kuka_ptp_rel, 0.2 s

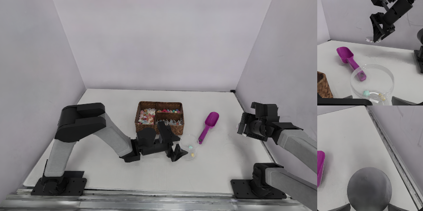R joints 2 43 25 -27 14 17, 223 -425 84, 70 -22 -68, -34 -94 -5, 66. L joints -72 121 52 64 0 0, 163 -107 67, 30 -95 -11, -95 -30 -1, 70. Camera -250 2 678, 75 0 -66, 1 -100 1

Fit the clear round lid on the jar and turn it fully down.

R: PTP_REL {A1 -2.21, A2 2.17, A3 2.43, A4 -1.67, A5 -6.67, A6 -7.15}
R: GRIP(55.5)
L: GRIP(56.5)
